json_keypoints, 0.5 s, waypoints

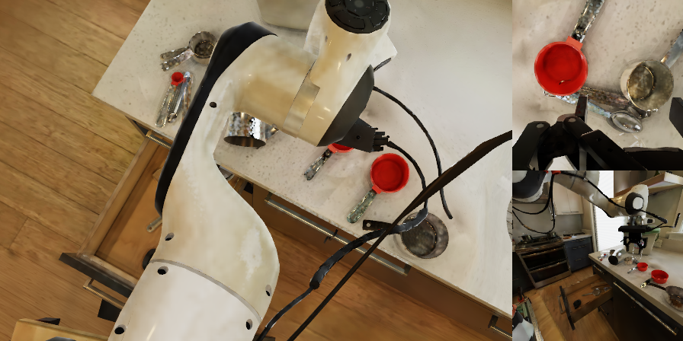R 669 -222 106, 1 0 -100, 3 100 0, 71. Camera 384 -175 884, 19 4 -98, 23 -97 1
{"arm": {"points": [667.6, -221.1, 226.1, 668.1, -267.0, 106.3, 670.7, -176.2, 105.9]}}

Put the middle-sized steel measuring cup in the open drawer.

{"arm": {"points": [670.0, -215.3, 226.8, 669.6, -261.1, 106.8, 671.1, -169.5, 106.8]}}
